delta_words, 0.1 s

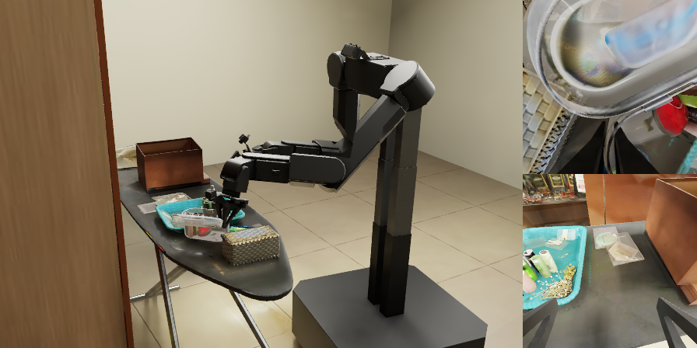R -113 716 2008, -88 36 -30, -32 2 95, 99. L -115 742 1587, -23 93 -28, -78 0 63, 8. Camera 823, 0 34 94, 100 0 0

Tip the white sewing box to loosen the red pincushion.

L left 15 up 39 near 7 tipnear 5 cw 5 tipleft 2 close 8
